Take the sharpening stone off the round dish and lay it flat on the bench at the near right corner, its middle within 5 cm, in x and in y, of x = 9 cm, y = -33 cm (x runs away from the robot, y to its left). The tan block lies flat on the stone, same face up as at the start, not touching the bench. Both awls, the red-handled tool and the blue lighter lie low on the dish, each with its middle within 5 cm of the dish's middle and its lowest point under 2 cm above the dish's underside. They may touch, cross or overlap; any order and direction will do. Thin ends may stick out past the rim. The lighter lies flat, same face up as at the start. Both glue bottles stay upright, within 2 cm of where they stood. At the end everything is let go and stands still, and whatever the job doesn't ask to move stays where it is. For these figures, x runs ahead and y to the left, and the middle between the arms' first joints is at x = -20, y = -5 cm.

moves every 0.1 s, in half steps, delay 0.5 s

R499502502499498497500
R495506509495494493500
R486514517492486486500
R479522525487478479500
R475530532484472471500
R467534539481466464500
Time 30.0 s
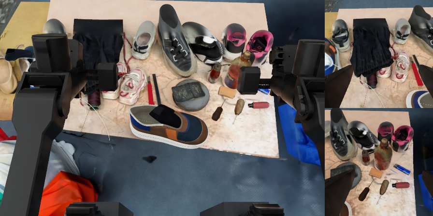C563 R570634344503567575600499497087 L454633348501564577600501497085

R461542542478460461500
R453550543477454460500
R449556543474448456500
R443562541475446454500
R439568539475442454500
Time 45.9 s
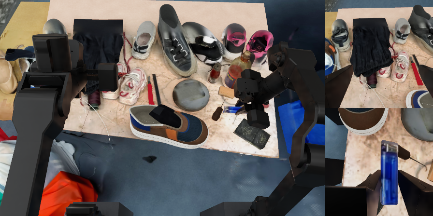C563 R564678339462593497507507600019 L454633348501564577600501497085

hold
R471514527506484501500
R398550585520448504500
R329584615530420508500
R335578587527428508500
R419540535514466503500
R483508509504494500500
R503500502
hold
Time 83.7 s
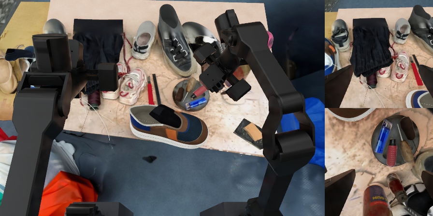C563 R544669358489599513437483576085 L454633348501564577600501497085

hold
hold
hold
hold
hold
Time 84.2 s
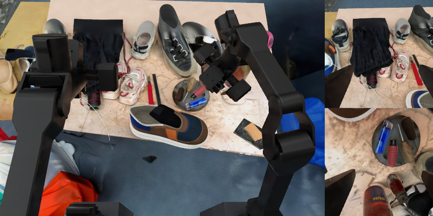C563 R544669358489599513437483576085 L454633348501564577600501497085

hold
hold
hold
hold
hold
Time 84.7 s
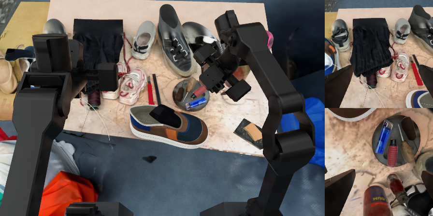C563 R544669358489599513437483576085 L454633348501564577600501497085

hold
hold
hold
hold
hold
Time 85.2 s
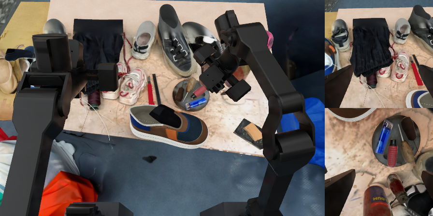C563 R544669358489599513437483576085 L454633348501564577600501497085

done
